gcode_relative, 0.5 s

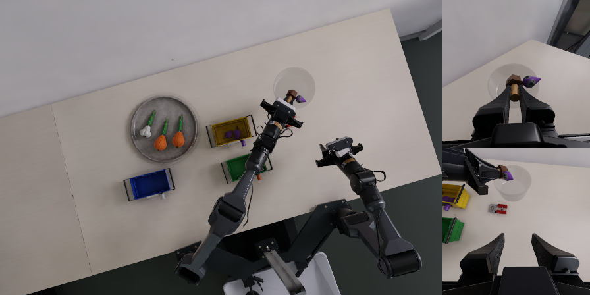R 289 -300 151, 58 5 -82, 9 -100 0, 55. L 483 -207 126, 58 -63 -51, -73 -68 1, 15. Camera 339 94 1481, 4 -1 -100, -28 -96 0

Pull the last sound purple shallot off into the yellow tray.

T1 G91 G1 X0.0 Y0.0 Z0.0 A0.0 B0.0 C0.0 S55.2
T2 G91 G1 X0.0 Y-0.8 Z-0.4 A0.0 B0.0 C0.0 S0.0
